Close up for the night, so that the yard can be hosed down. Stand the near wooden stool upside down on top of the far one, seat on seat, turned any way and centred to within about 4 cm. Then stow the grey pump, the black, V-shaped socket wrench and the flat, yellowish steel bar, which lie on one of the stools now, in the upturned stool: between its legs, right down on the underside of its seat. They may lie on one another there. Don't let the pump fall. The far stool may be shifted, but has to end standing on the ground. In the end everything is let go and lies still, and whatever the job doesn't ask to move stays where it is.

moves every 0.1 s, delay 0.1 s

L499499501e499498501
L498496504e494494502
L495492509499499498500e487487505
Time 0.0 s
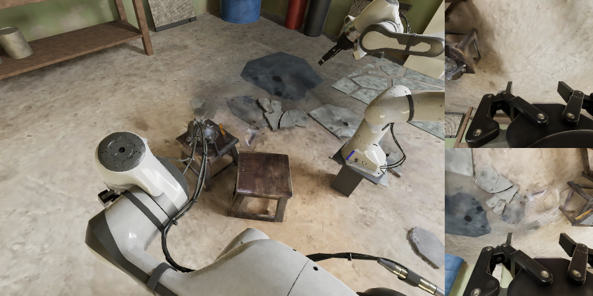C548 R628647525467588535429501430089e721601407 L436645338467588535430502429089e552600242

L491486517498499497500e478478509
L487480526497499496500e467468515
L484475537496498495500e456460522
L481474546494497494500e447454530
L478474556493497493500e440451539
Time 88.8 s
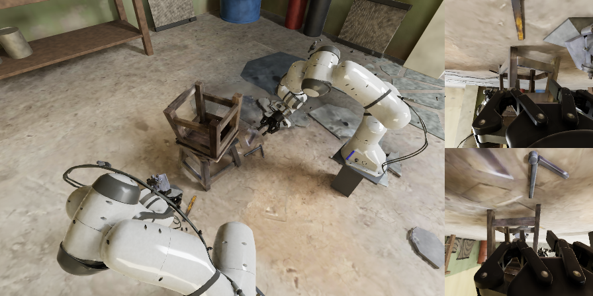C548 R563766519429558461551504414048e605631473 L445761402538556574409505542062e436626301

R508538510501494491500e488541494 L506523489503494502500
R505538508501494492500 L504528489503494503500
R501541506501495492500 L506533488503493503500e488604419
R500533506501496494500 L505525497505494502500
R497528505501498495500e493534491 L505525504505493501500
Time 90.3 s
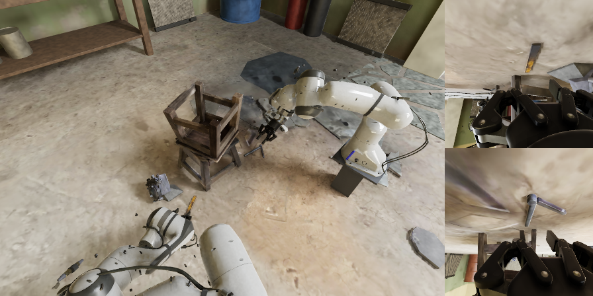C548 R565787520439567457557500418048e599655467 L453785390524563574404502529062e432673267

R499501503e498512491 L497516510
R500502502 L497514509
R501502499 L497512508
L497510508
L497509507
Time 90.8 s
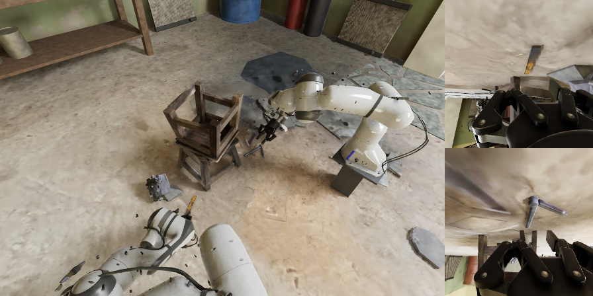C548 R565788521440567457557500418048e599658465 L453787391524562575404502529062e432675267

R500498501 L497508507
R500498501 L497508507
L498508507
L500506506
L501504504
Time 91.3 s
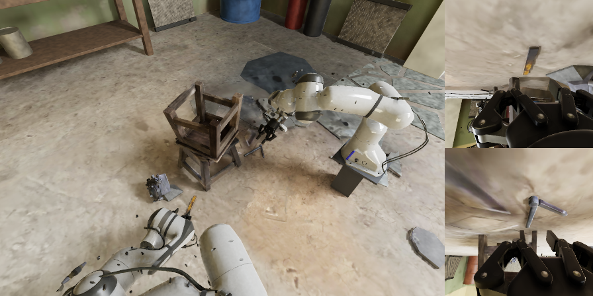C548 R564788521440567457558500418048e599658465 L452788392523562575404501529062e433677268

L501501503
hold
L499498500
L499498499
L500498498
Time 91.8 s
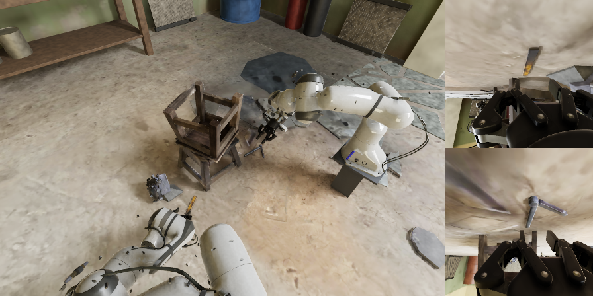C548 R564788521440567457558500418048e599658465 L452789394523561576404500529062e433678269

L500498498
L500498498
L500498498
L500498498
L500498498
L501498498
L501498498
L502499498
L503499499
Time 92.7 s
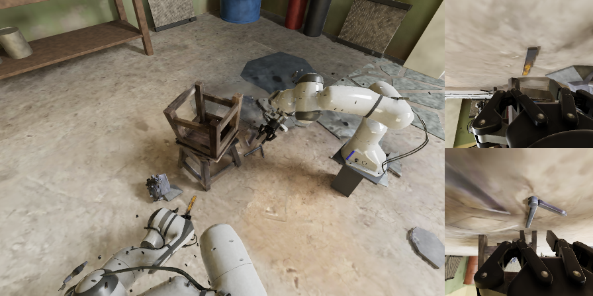C548 R565788521440567457557499418048e599658465 L451789393523561576404500529062e433678269

L503499499
L502499500
hold
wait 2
R496505497 L501505503497500501500
R494512495 L503511506494501502500
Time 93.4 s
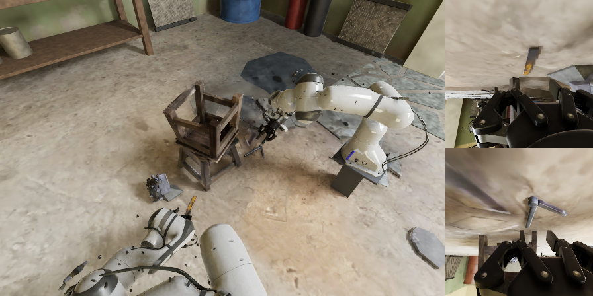C548 R565788521439567457557499418048e599658465 L452789393523561576404500529062e433678269

R489520492 L505520513493502502500
R485527491 L506527521493502502500
R485530493 L504529524494500502500
R486531494502498498500 L502530523495499501500
R492530499502498498500 L500529516497498501500e505521521
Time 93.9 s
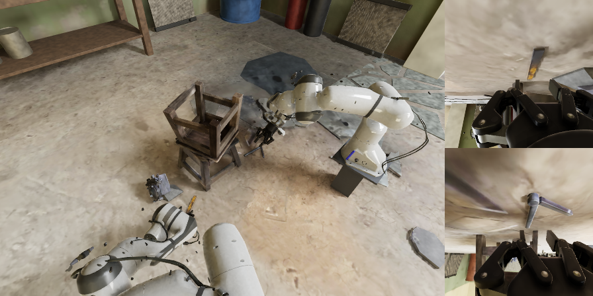C548 R560792516437565457556499417048e599660465 L455793397525565571406500533062e431678277

R497528502502499497500 L497528510498497501500
R501526505502499497500 L496525505499497501500
R502524506502499497500 L497522503500497500500
R502522506502499497500 L498518504500497500500
R502520505502499497500 L499515505501497500500
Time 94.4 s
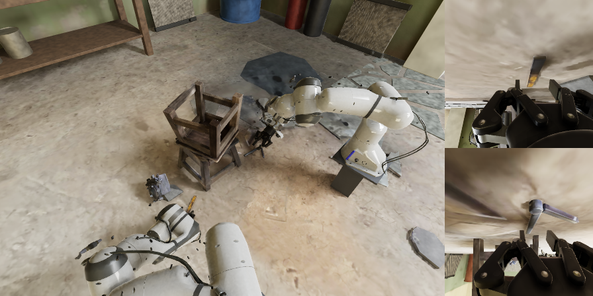C548 R558797515438565457557500418048e599663465 L455799399525568569406500534062e432680282

R502518505502499497495 L500512506501497500494
R502517504502499497495 L502510505501498499494
R502515504502499498492 L504508504501498499490
R502515504 L504506504501498499495
R502515504501499498492 L503505505501498499491
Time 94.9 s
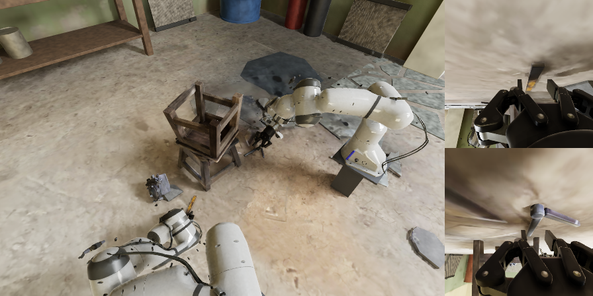C548 R558798516438565457557500418043e599665465 L454802399524568570405500533054e432682282

R502515504501499497500 L503505505501498499495
R502513503501499498492 L503505504501499500491
R502510502 L501505503500499500495
R501507501501500498493 L498504502500499500491
R500505501 L496504501500499501495
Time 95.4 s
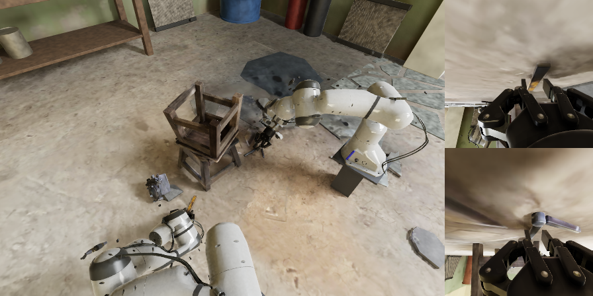C548 R559801516439566457558500418030e600667466 L456802400525567570405501532039e433684282

R500504501500500499493e501499503 L495503501500499501491
R500503500e501499503 L497503500500499501495
R501502500500500500493 L498503500500499501490
R501502500 L500503499
R501501500500500500493 L501502499499500500492
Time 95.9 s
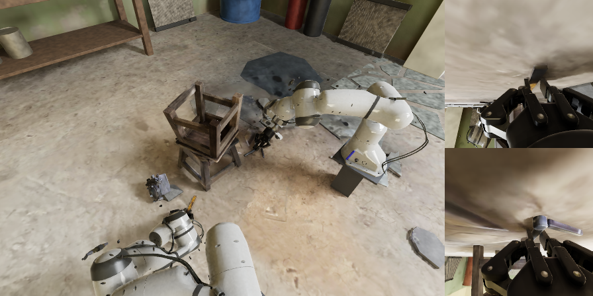C548 R558803517439567457557500418023e600668466 L455803401523567571405500531029e433685282

R501501499 L501502499
R501501499500499500493 L501503498499500500491
L501503498499501500495
R501501500500499500492 L501503498499501500488
R501501500500499500492 L501503497499501500488
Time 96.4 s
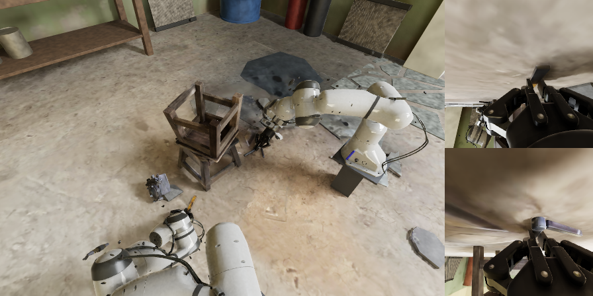C548 R558803517439567457557500418016e600668466 L455803401523566571405500531019e433685282

R501501500500499500492 L501503497499501500488
L501503498
L501503498
L501503498
L501503498
L501503498
L501503497
R501496500 L501498498
R501491500 L501493497
R501482499 L501484497
R501473499 L501475497
R501465499 L501467497
R500458498 L502461498
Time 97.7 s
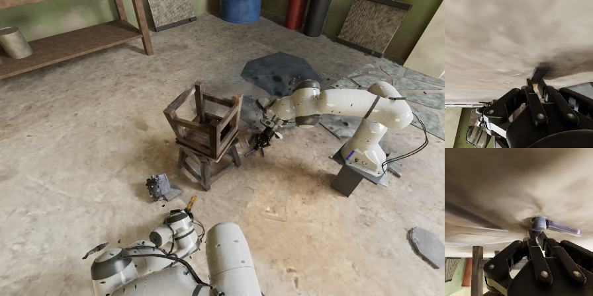C548 R559802517440567457558500419016e600667467 L454802401523567571405500531019e433684282

R499459496 L502462499
R500463493 L502466498
R501470490 L502474498
R502477490 L502480498
R502480490 L502483498
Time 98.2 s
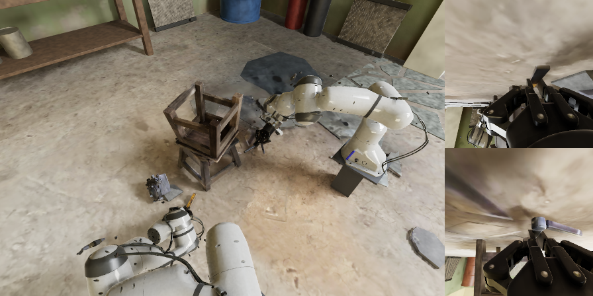C548 R558795519440568458558501419016e599662466 L454796401523567570405500531019e431678282

R501482491 L502485499
R500481491 L502485499
R500481492 L501486499
R500483493 L500489499
R501488496 L500494498
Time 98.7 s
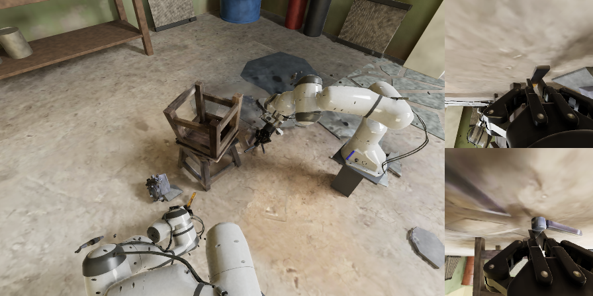C548 R558793517440567457558500419016e599660465 L455793401524567570405501531019e431676282

R502494498 L499498499
R502498499 L500500499
R501501501
R500502501
R499502502
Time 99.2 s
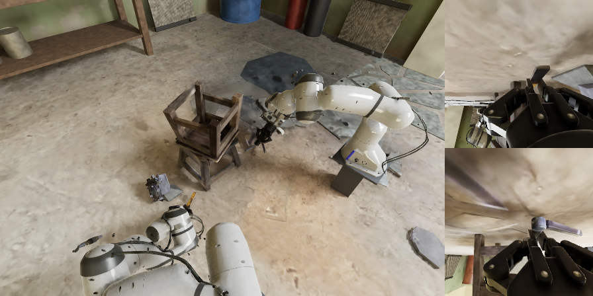C548 R559790516439567457558500418016e599657463 L455791400524567570405501532019e430674282

R499502501 L500502502
R499502501 L500502502
R499502501 L501502502
R499502501 L500502502
R499502501 L500502502
R499502501 L499502502
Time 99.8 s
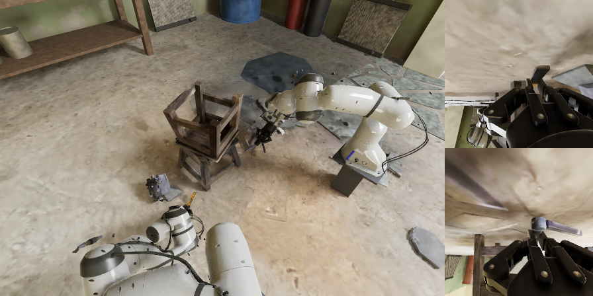C548 R559790516439567457558500418016e599657463 L455791400524567570405501532019e430674281

R499502501 L499501502
R499502501 L498501502
R500503502 L498501502
R500503502 L498501502
R501503502
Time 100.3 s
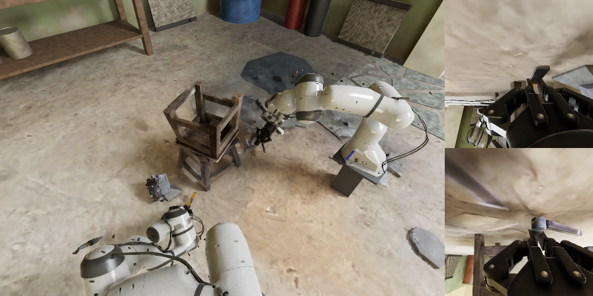C548 R558790516439567457558500418016e599657463 L455792400524567570405501532019e430675281

R501502501
hold
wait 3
R495492502 L500490501
R491484504499499500490 L500481502501501500490
R483469509498498501490 L499463504502503499490
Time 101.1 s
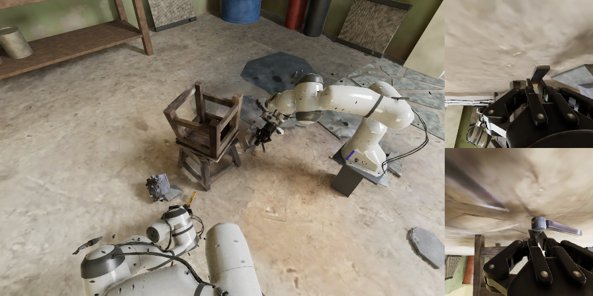C548 R558790517439567457558500418016e599658464 L455791401524566571405500531019e430674281

R476455511498497502490 L499448503502505498490
R469441514497496503490 L499432501503506497490
R465432515497496504490 L500422498502508497490
R463428516496496504490 L501417495502508497490
R462427516496496505490 L503417493501508497490
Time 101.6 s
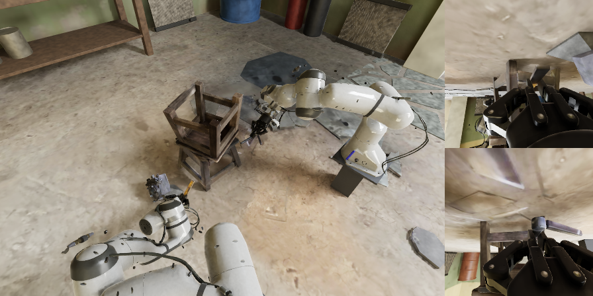C548 R549775523441565452562499422016e599653465 L452772408527560575406498535019e429664279

R462427516495495505490 L504419492500508496490
R462428517495495505490 L505421493499508496490
R462429517495495505490 L505424497499508496490e511431486
R462429517495495505490 L505426501499507497490e513438488
R461429515495495505490 L505430509499507497490
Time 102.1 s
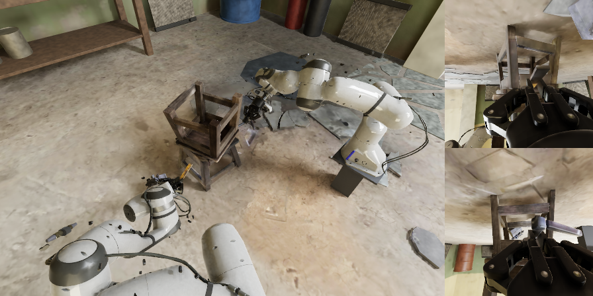C548 R536750530441560446567498426016e601644470 L450740413536552578410498543019e430644274

R460429514494495505490 L506434515499506497490
R458429511494494506490 L505441522499506497490
R456429508494494506490e514483528 L504447526499505497490
R461440503495494505490e512486525 L500462522498504498490
R466450499496495504490 L499476517497503499490
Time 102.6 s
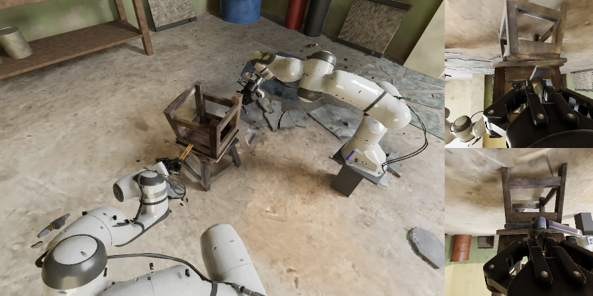C548 R524728537441554440571499429016e604639477 L452716421543545578413498550019e432633273

R472461495496496504490 L499487511496502499490e503487512
R477470492496497503490 L499493508495501499490e503489510
R481478491496497503490 L498496505495500499490
R483481490496497503490 L498498503496500500490
R485483490497498503490 L498500502496500500490
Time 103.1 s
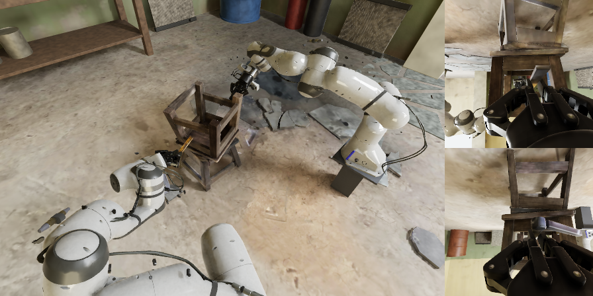C548 R515714538442552437573499432016e606637482 L452708427546544577415499552019e432631275

R486484490497498502490 L499501501496500500490
R487484490497498502490 L499502501496500500490
R487484490497498502490 L499502501496500500490
R487484490497498503490 L499502501496500500490
R488486490497498503490 L498502500496500500490
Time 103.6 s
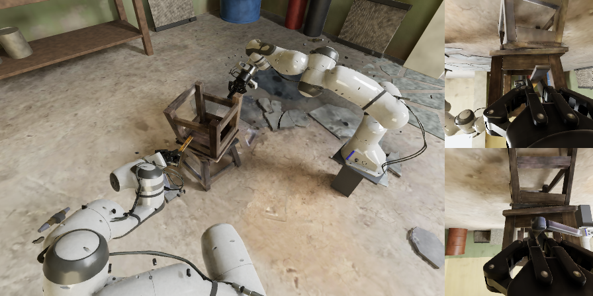C548 R512711538442551436574500433016e607637483 L452708427547544577415499552019e433631276

R490488490497499502490 L498503499496500500490
R491490490497499502490 L498504498497500501490
R492491490497499502490 L499504498
R492491491497499502490 L499504498
R493491491497499502490 L500503498
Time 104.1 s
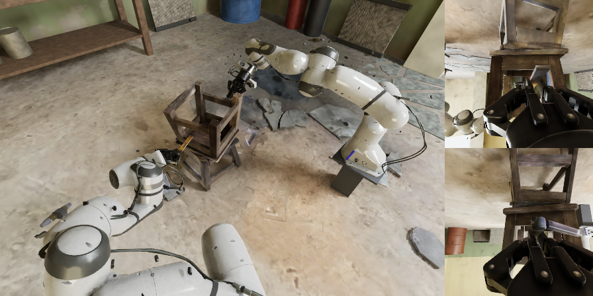C548 R511710538443551436575500433016e607637484 L452708428547546576415501552019e433629277

R494492492497499502490 L500502498
R496494495
R498496498
hold
hold
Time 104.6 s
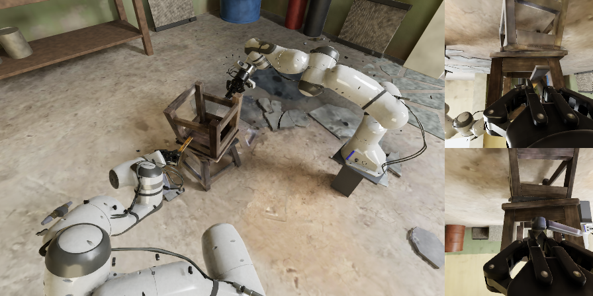C548 R509708536443548434575499434016e607636484 L451709427546547575415501552019e433628277

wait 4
L505499507502500499490
L508499515503500498490
L515499528506500496490
L518498540508500495490
L518498550511499494490
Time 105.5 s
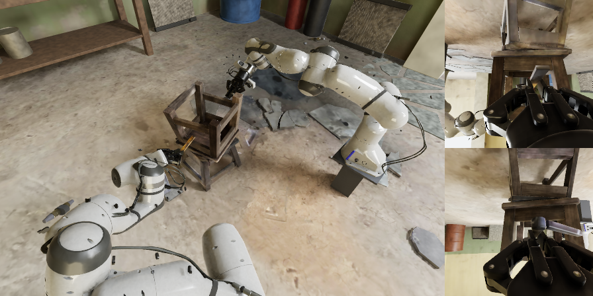C548 R509708536442547433575499434016e607636485 L455709429548546575416501554019e433630280

L518498555512498494490
L513499547511498495490
L511499545511497494490
L510498544511497494490
L511496544512497494490
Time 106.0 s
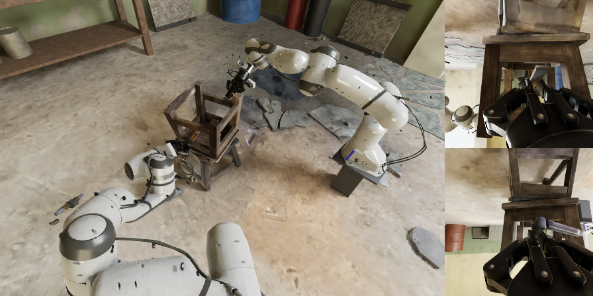C548 R509708536442547433575499434016e607636485 L463708444551536578416502555019e430642290

L514495546512497494490
L516494547512497494490
L516495547511496494490
L517498546510496495490
L517500545509496496490
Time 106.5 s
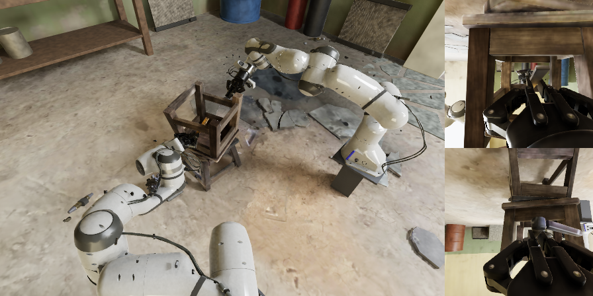C548 R509708536442547433575499434016e607636485 L471707457554526580417501555019e430654300

L516506543505496498490
L515512542502496499490
L511519537497496502490
L508524533494497505490
L503528525490497507490
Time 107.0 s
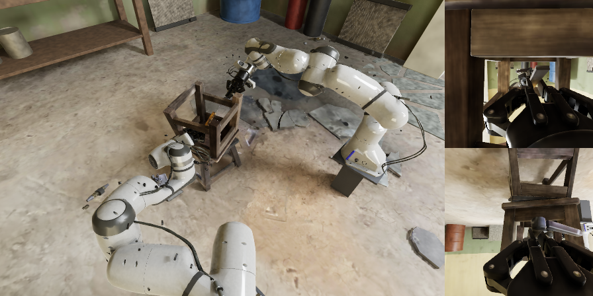C548 R509708536442547433575499434016e607636484 L480709470553523581416500555019e433661312

L499531518487497508490
L495529511486497509490
L493526507485497509490
L492521504487497508490
L491518503488497507490
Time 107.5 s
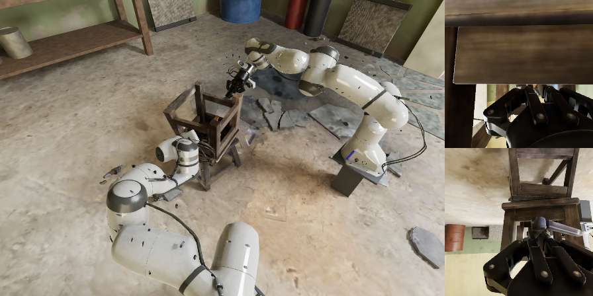C548 R509708536442547433575499434016e607636484 L483718475552534578416500555019e437656322

L491515502490497506490
L492514501492497505490
L493512500493497503490
L494511499494497502490
R496500493499501501490 L494511499495497502490
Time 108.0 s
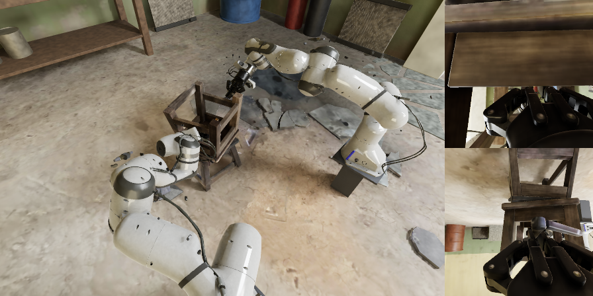C548 R509708536442547433575499434016e607636484 L482722476549545575416499555019e441647327

R492501486498501502490 L495511499495497502490
R485501474495501505490 L495510500496497501515
R480500465493501507490 L496509500496497501515
R476499459491502508490 L495508501496497501515
R475498457491502509490 L495509500496497500506
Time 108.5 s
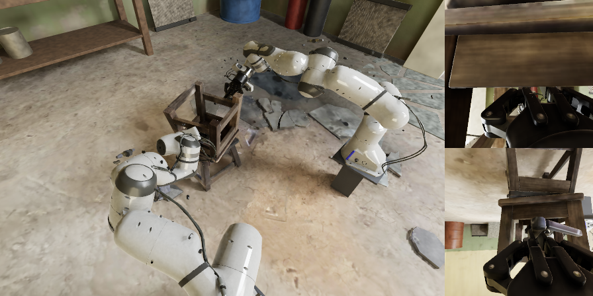C548 R505708528442543431576498435016e606637482 L482722476548547574416499555031e441645328

R481497469493502508490 L495510500497497500500
R482494472494502508490 L496501494499498500500
R482491473494503509490 L496491489501498499500
R480490472494503509490 L494481477504499497500
R480490469494503509490e501486492 L492474464507500495500
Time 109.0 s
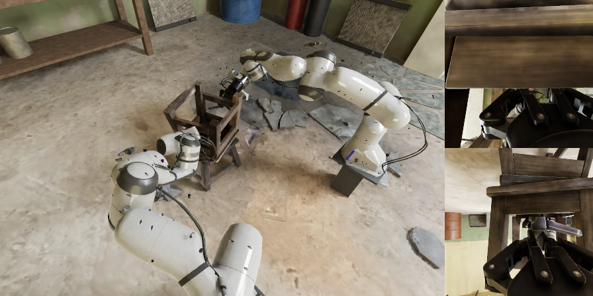C548 R499709516440533427576497435016e604638477 L480723476546548574415500553034e442644329

R484490475495503507490e502486494 L493475463507500495500
R485489476495503507490 L489477457507501496500
R485488476495503507490 L488479456507501497500
R486489479496503506490 L491480462506502498500
R485493476497503506490 L489480461504502500500
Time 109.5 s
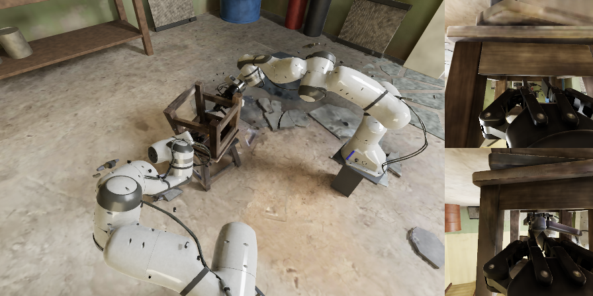C548 R492708505438523425576498435016e604637475 L474718464546544577414503551034e435642315

R484495474497503505490 L487480459502503502500
R486496477497503505490 L489481463501503503500
R486501477499503503490 L487482459499504504500
R486505477501503502490 L486483456498504505500
R488505481501503501490 L489484460498504504500
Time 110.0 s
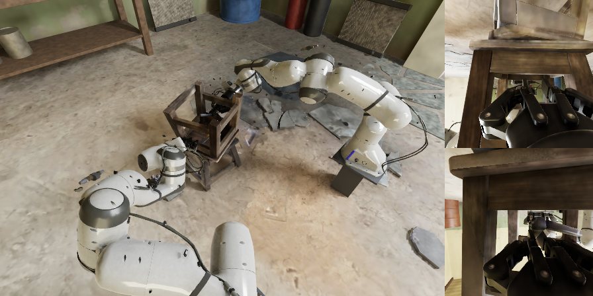C548 R486709497437520425576498435016e602638472 L466715452545546577413502550034e433637303

R489511482504502499490 L487479459495503503540
R490516485506502497490 L486474459492503502540
R493516489506502497490 L490474465492503501540
R495519492508501495490 L491466477486502502540
R498523494510501492490 L493459488480502503533
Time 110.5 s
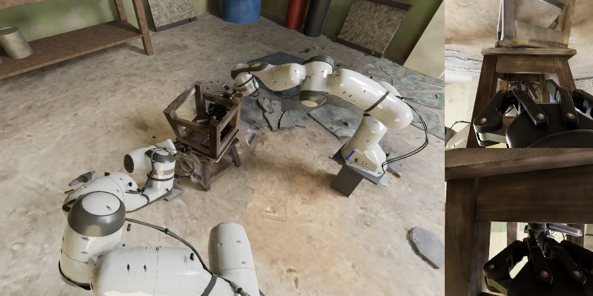C548 R482713490436524427575499434016e601638467 L458711440545553572414504550061e436624295

R500524497511500491490 L490456500475501505523
R501524498511500490490e499497491 L483456510473500507514e564425539
R502519499510500491490e500496494 L472469515474499511505e558445545
R501515500508500492490 L463481516476498513500
R501508501506500494490 L462493512481499511500
